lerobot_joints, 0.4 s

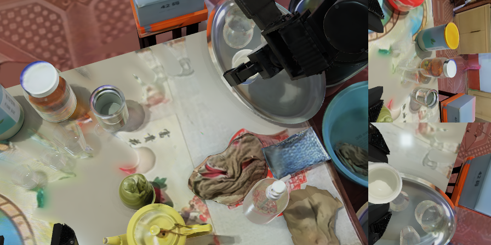R joints -65 -51 65 -87 -99 61 -30, 547 -248 129, 40 13 -91, 31 -95 0, 61. L joints 21 17 18 -161 46 80 18, 367 229 207, 79 -11 -61, -15 -99 -2, 82. Camera 188 25 977, 31 -12 -94, -36 -93 0
{"right_j1.pos": -65.2, "right_j2.pos": -50.5, "right_j3.pos": 64.9, "right_j4.pos": -87.0, "right_j5.pos": -99.2, "right_j6.pos": 61.2, "right_j7.pos": -30.3, "right_grip.pos": 74, "left_j1.pos": 21.4, "left_j2.pos": 16.8, "left_j3.pos": 18.2, "left_j4.pos": -160.6, "left_j5.pos": 46.3, "left_j6.pos": 80.4, "left_j7.pos": 18.1, "left_grip.pos": 100}

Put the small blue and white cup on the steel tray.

{"right_j1.pos": -67.7, "right_j2.pos": -54.3, "right_j3.pos": 66.7, "right_j4.pos": -83.2, "right_j5.pos": -88.8, "right_j6.pos": 62.3, "right_j7.pos": -15.1, "right_grip.pos": 60, "left_j1.pos": 21.4, "left_j2.pos": 16.8, "left_j3.pos": 18.2, "left_j4.pos": -160.6, "left_j5.pos": 46.3, "left_j6.pos": 80.4, "left_j7.pos": 18.1, "left_grip.pos": 100}
